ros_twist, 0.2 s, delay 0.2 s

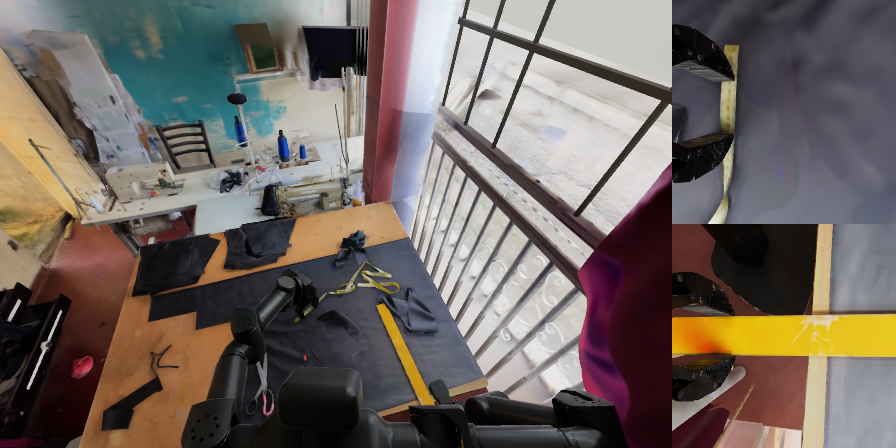R 91 -375 15, 0 0 -100, 29 -96 0, 47. L 565 115 11, 0 -1 -100, 70 -71 1, 61. Camera -73 -50 1246, 69 2 -72, -1 -100 -3

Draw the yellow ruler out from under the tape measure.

right_twist: {linear: {x: -0.010, y: -0.004, z: 0.056}, angular: {x: 0.00, y: 0.00, z: 0.00}}
right_gripper: {position: 0.002}
left_twist: {linear: {x: -0.017, y: 0.007, z: 0.045}, angular: {x: 0.04, y: 0.03, z: 0.01}}
left_gripper: {position: 0.060}
